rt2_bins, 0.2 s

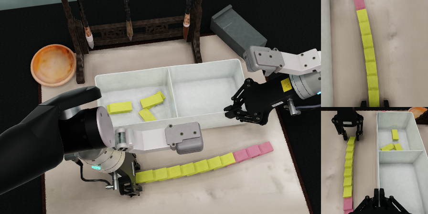R 490 -141 69, 0 76 -64, 100 0 0, 2. L 401 51 18, 0 -26 -97, -100 1 0, 36. Camera 161 35 804, 44 -6 -90, -13 -99 0

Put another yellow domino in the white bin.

0 128 128 128 128 128 128 255 128 128 128 128 128 128 229
